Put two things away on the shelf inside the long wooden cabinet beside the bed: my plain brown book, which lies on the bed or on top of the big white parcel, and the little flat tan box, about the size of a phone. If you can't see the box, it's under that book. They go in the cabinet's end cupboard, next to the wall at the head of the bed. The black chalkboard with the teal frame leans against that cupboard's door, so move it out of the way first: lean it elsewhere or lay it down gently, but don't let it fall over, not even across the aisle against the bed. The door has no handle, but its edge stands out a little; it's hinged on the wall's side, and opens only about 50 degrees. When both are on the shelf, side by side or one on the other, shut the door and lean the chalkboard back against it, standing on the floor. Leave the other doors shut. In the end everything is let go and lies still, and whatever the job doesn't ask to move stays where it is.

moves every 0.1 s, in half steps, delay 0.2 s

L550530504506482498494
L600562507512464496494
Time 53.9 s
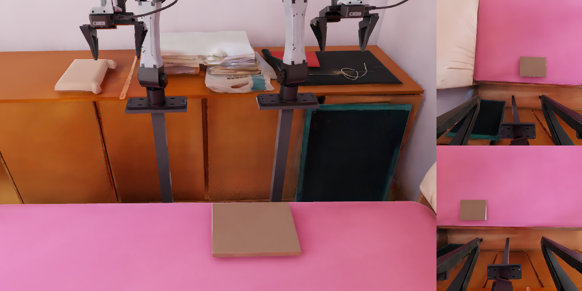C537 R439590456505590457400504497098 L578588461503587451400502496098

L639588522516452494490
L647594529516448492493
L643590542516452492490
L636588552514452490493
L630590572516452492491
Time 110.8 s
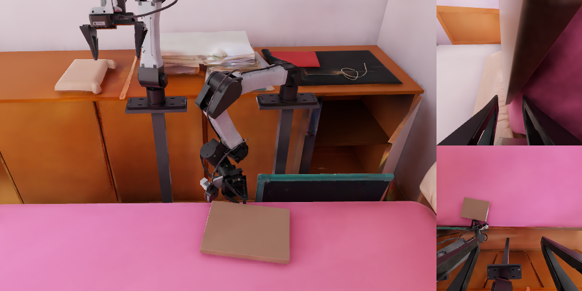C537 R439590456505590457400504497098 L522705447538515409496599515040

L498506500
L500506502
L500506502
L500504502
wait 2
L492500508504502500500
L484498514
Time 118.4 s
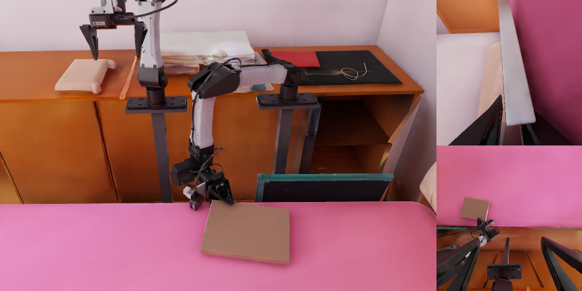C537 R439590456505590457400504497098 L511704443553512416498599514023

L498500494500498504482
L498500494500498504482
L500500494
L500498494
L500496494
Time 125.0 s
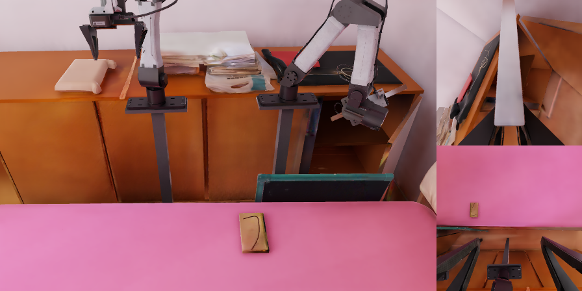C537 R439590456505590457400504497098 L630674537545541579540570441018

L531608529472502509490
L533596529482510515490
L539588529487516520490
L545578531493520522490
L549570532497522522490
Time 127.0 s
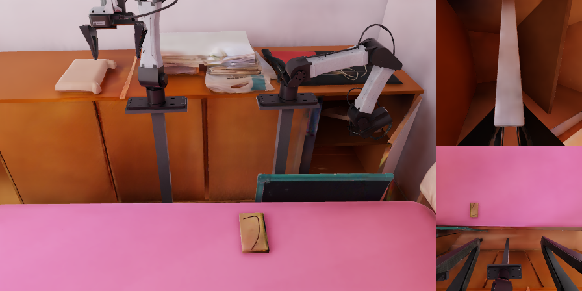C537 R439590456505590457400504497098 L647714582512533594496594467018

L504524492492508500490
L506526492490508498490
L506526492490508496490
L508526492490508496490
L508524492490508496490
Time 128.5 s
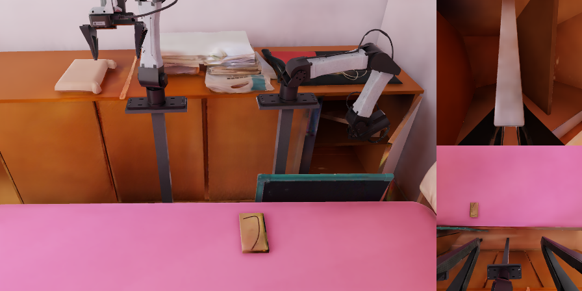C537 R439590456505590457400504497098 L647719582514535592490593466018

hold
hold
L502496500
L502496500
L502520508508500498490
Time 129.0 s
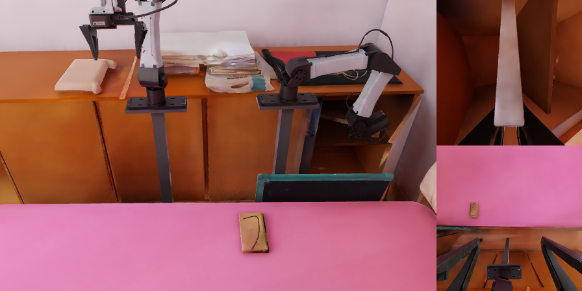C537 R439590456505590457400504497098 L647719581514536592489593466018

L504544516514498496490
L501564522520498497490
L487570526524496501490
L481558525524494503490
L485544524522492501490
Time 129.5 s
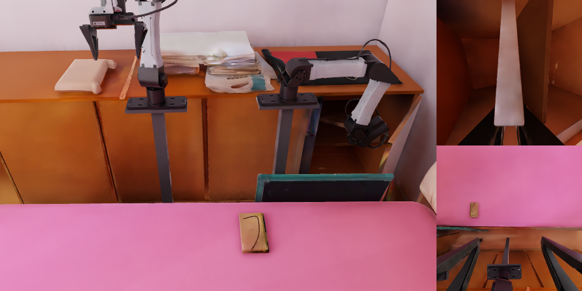C537 R439590456505590457400504497098 L650728583516532593492595469018

L493530520518494497490
L500526516514496494490
L496516510510498496490
L490518508506498500490
L490520506
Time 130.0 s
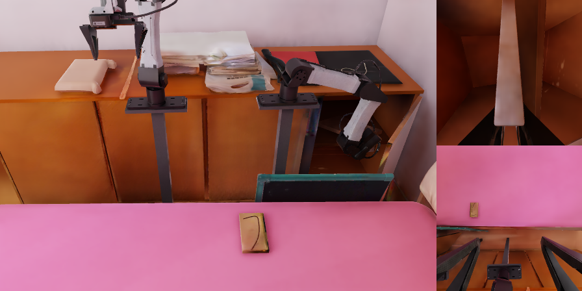C537 R439590456505590457400504497098 L649738586514523596492597478018

L490518504
L488520504500500502514
L486522502
L486524502498502504519
L488532500494504506507
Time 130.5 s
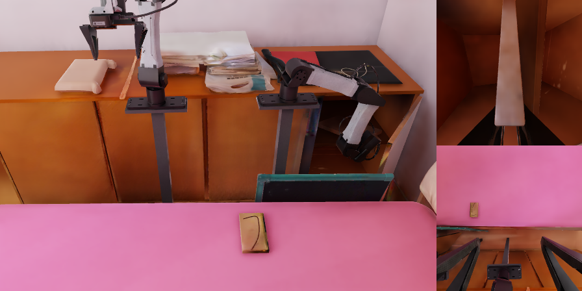C537 R439590456505590457400504497098 L649739586513519597495598481024

L486538500492506508524
L486542500492508508521
L486544498490508510531
L484546498490508512521
L486546498488508512532
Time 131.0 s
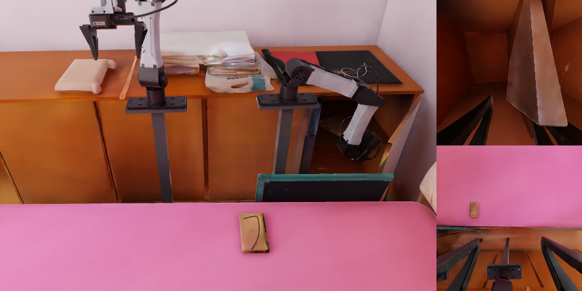C537 R439590456505590457400504497098 L649739587511517598498598483062

L488546498488508510521
L488544496488510510511
L488542496490510510500
L488540496490510510500
L488540496490510512500
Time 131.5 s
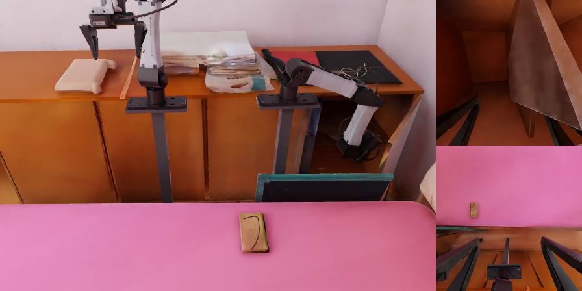C537 R439590456505590457400504497098 L649741587510518598497598482098

L488538496490510512500
L490536496490510512500
L490534496490510510500
L496526496492510508500
L502516494494508504500
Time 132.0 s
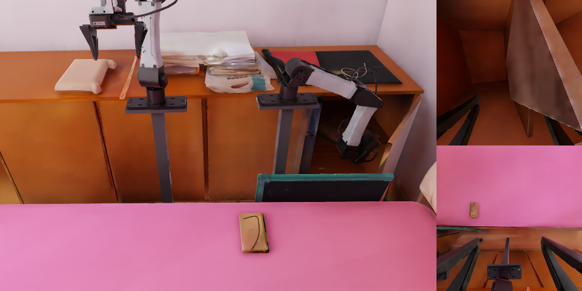C537 R439590456505590457400504497098 L647743587510520598495598481098

L502512496496506504500
L498510496498504504500
L498506498
L498504498
hold
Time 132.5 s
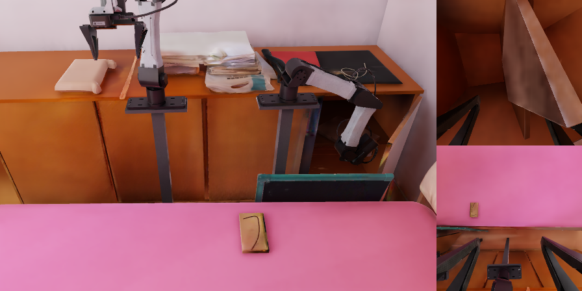C537 R439590456505590457400504497098 L647746587513523596493597478098

hold
hold
hold
hold
L488498484
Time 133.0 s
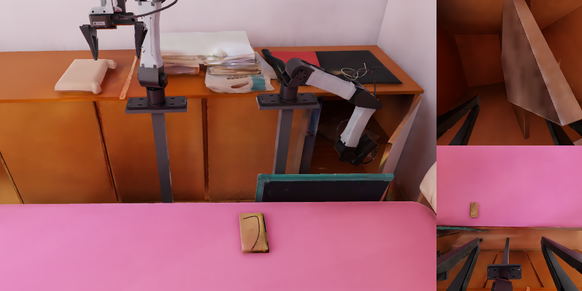C537 R439590456505590457400504497098 L647746587513523596492597478098

L477498469
L465498457
L467494451
L472478449484500494500
L474462449468504491500
L480434435446502486500
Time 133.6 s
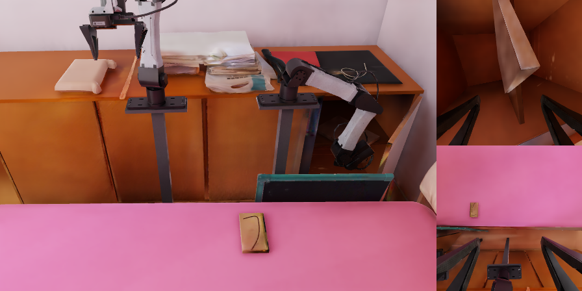C537 R439590456505590457400504497098 L640748580515526596487596476098

L492426420429500478500
L489416394415492471500
L480410373405484471500
L462410361405474477500
L452412354405468481500
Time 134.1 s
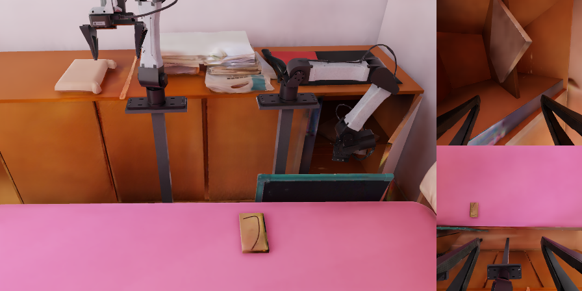C537 R439590456505590457400504497098 L633736568518552584487586450098

L453414350410466487500
L449412348414468495500
L451410344422474502500
L451406344426480508500
L451408344434492512500
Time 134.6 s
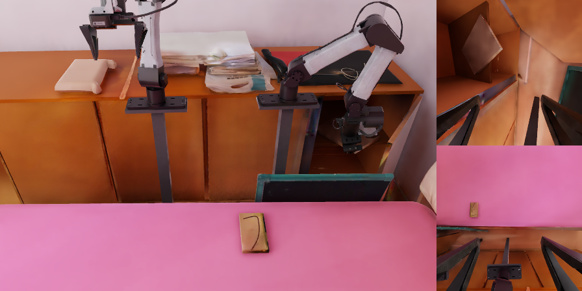C537 R439590456505590457400504497098 L628713538522588542505542410098

L451406346442502514500
L445410348451518517500
L443414350458530515500
L443420352468544513500
L449422350474554507500
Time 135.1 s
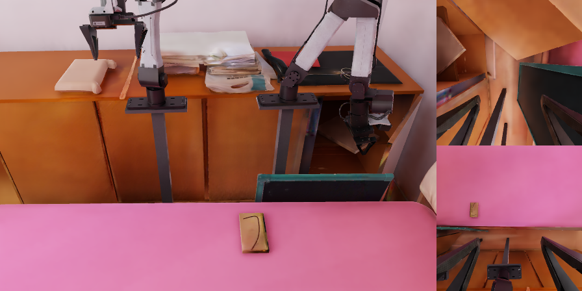C537 R439590456505590457400504497098 L625693506524597504498505400098

L447426346480564499500
L443430346484572494500
L427442352488580488500
L418450355490582484500
L402464365495584480500
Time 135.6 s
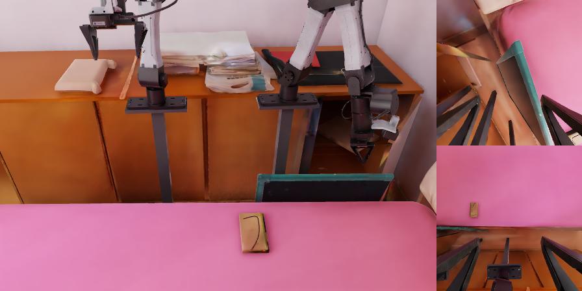C537 R439590456505590457400504497098 L616680474522596480458491410098

L394474371495584476500
L381496388497578472500
L377516404499574472500
L380530424497562472500
L386530430493554472500
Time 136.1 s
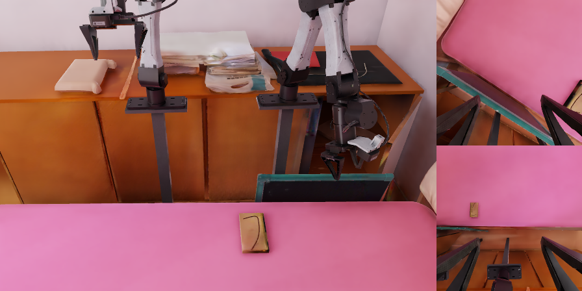C537 R439590456505590457400504497098 L592677448516592465414496448098

L390530437487544476500
L392528441483536477500
L394528445477528483500
L396526447474522489500
L397522451470516495500
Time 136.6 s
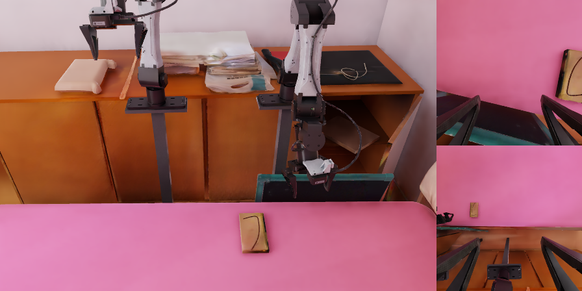C537 R439590456505590457400504497098 L566688439514590459402508484098

L397518453468510501500
L395514457464506505500
L395512459464502509500
L395506461462500513500
L395502461461498517500
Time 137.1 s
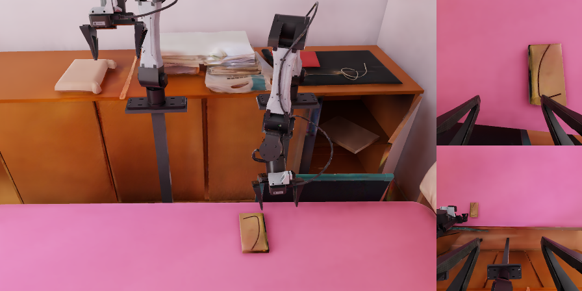C537 R439590456505590457400504497098 L545696435510585448401510499098

L431490466468496515500
L467482471478492511500
L495478476484490508500
L507480480490490504500
L506486484492492504500
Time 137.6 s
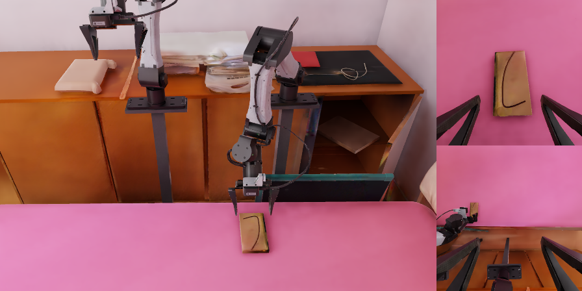C537 R439590456505590457400504497098 L527700432501576435400504503098

L506488486494494502500
L504490488494496502500
L502492492
L500494496
hold
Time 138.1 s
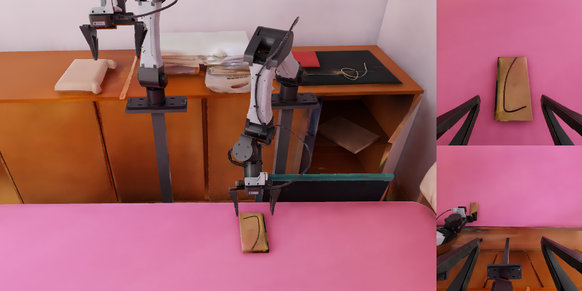C537 R439590456505590457400504497098 L527699430503574432400503500098

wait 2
L494510496
L488520492
L488532488502502500500
L492542494
L498546500
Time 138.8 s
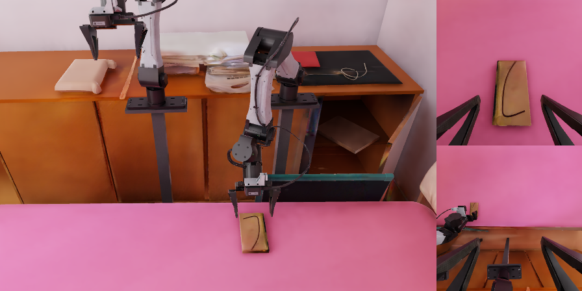C537 R439590456505590457400504497098 L527699428502572431400502499098

L500542500
L498532500
L498528498
L496526498
L498528498
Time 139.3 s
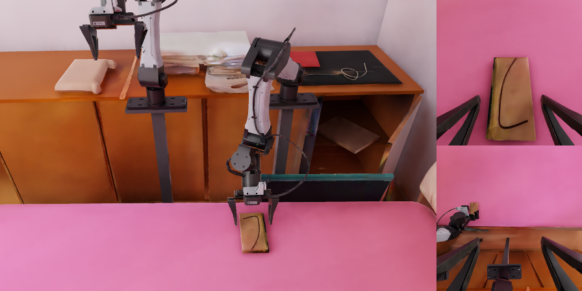C537 R439590456505590457400504497098 L526705426503573432400503498098

L498528502
L498528504
L498528506
L498524506
L498520508
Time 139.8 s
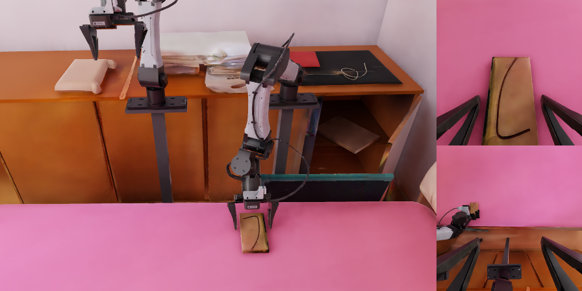C537 R439590456505590457400504497098 L526708425503572431400502498098

L498516508
L498514506
L498514508
L498514508502504500479
L498508506502504500479
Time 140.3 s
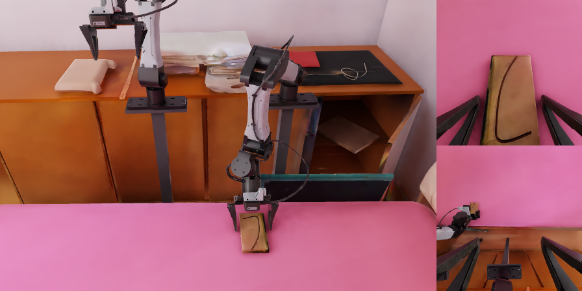C537 R439590456505590457400504497098 L526709425503572431400502498098

L500508506502504498488
L502508508
L502508508
L502508508
L502508508504500498478
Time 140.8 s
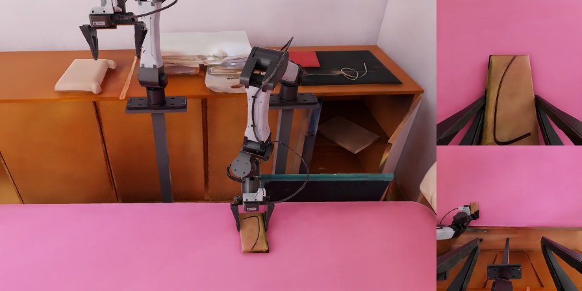C537 R439590456505590457400504497098 L526710424502572431400502500077

L502508508504500498478
L504508508504500498483
L504508508504500498483
L504506508504500498483
L504506508
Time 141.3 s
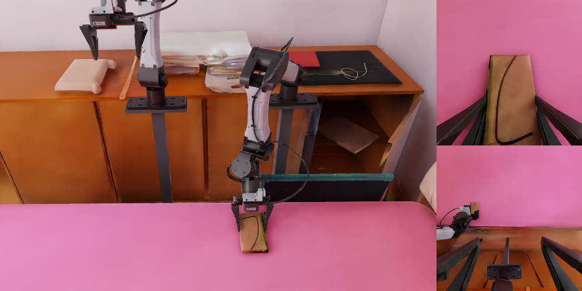C537 R439590456505590457400504497098 L526710424501572430400502500073

L504506508
L504506508
L504506508
L504506508
L504506506
L502504506
L502504504
L502504504
L502504504
L502504504
L502504504
L502504504
L502504504
L502504504
L502504504
L502504504
L502504504
L502504504
L502476504
L502448504
L520424505508498498490
L534400495508494498490
L572384486514486498490
L605370479514480498490
L623360480514474502490
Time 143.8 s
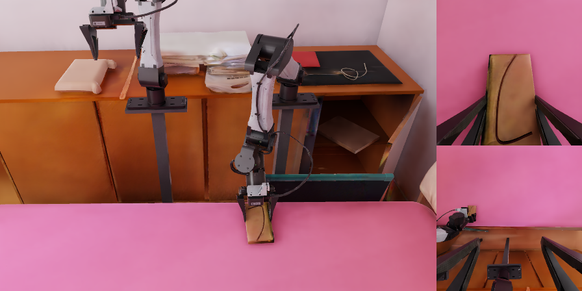C537 R439590456505590457400504497098 L532706433507582443400508500073

L626362490514474502490
L622370508514472506490
L620372518512470508490
L621374522506464512490
L623374522500460512490
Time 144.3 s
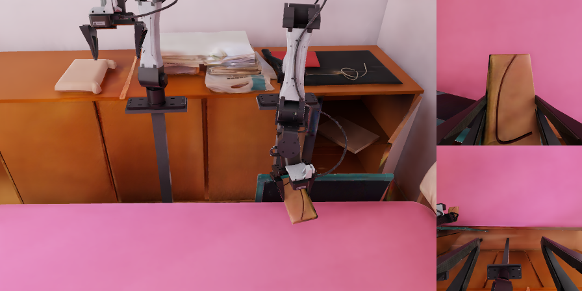C537 R439590456505590457400504497098 L560687439517592466403511481073

L623378526494454512490
L623382532492450512490
L623398546490442512490
L622410556488436512490
L618430572490430510490
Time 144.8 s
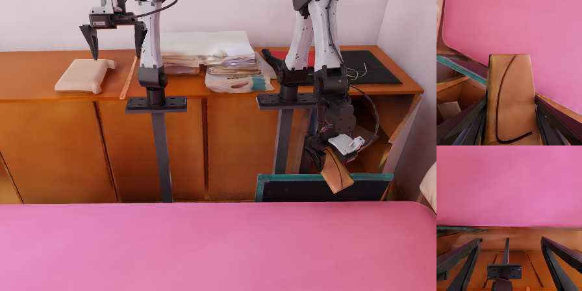C537 R439590456505590457400504497098 L585672455517598487413509452073

L612448579492426508490
L601474589496424506490
L595496595500424504490
L583522601506426504490
L573546606510428504490
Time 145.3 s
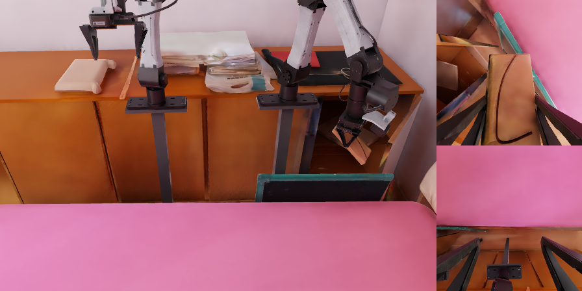C537 R439590456505590457400504497098 L605667480506600505445507417073

L567568608514430502490
L569576608514432498490
L583580605512434486490
L595584605511436474490
L605588607513438464490
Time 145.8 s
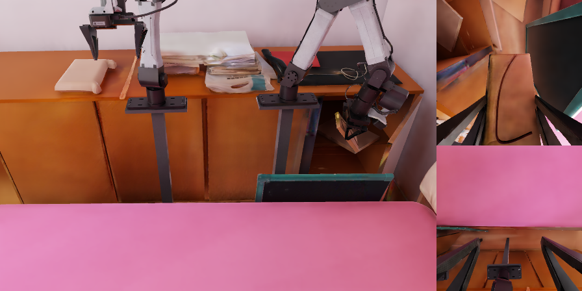C537 R439590456505590457400504497098 L610678505484597520484517403073

L613592610515440458490
L621594614520444451490
L632594616522446445490
L638588616526450439490
L640582618530454437490
